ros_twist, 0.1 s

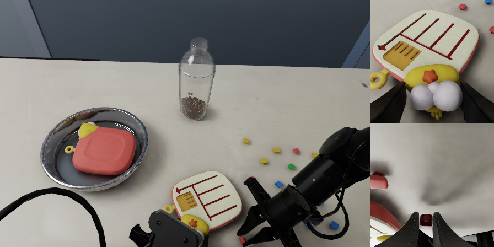R 167 -127 21, -24 56 -79, -92 -39 0, 13. L 170 -19 23, 73 -42 -54, -50 -87 -1, 57. Camera 0 7 509, 68 -2 -73, 3 -100 4

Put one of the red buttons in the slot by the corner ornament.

right_twist: {linear: {x: 0.000, y: 0.000, z: 0.000}, angular: {x: 0.00, y: 0.00, z: 0.00}}
right_gripper: {position: 0.000}
left_twist: {linear: {x: 0.000, y: 0.000, z: 0.000}, angular: {x: 0.00, y: 0.00, z: 0.00}}
left_gripper: {position: 0.016}
